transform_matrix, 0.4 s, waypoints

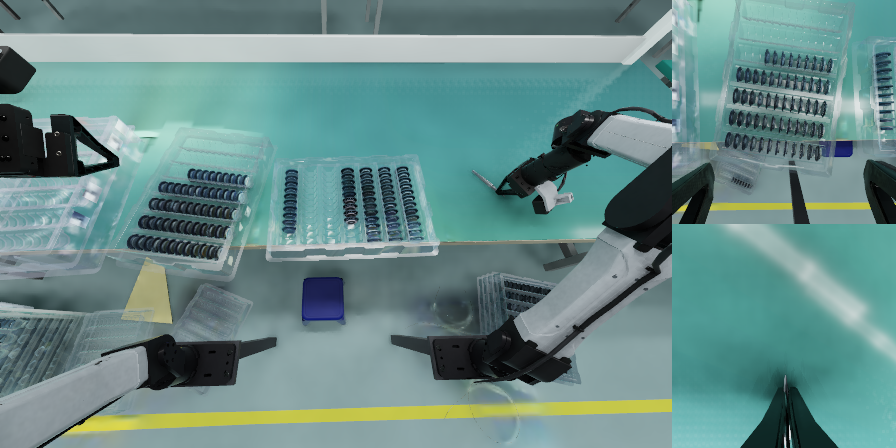R 411 -490 14, 14 12 -98, -60 80 1, 4. L 275 359 310, 48 1 -88, 2 -100 0, 98. Camera 62 4 550, 42 -2 -91, -2 -100 1
right matrix: -0.789 -0.599 0.136 0.411 -0.587 0.801 0.120 -0.490 -0.180 0.015 -0.984 0.014; gripper: 0.004
left matrix: 0.878 0.020 0.478 0.275 0.018 -1.000 0.007 0.359 0.478 0.002 -0.878 0.310; gripper: 0.098

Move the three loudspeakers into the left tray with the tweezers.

right matrix: -0.788 -0.600 0.139 0.411 -0.588 0.800 0.118 -0.490 -0.182 0.012 -0.983 0.030; gripper: 0.000
left matrix: 0.864 -0.021 0.503 0.276 -0.010 -1.000 -0.024 0.345 0.503 0.016 -0.864 0.306; gripper: 0.097
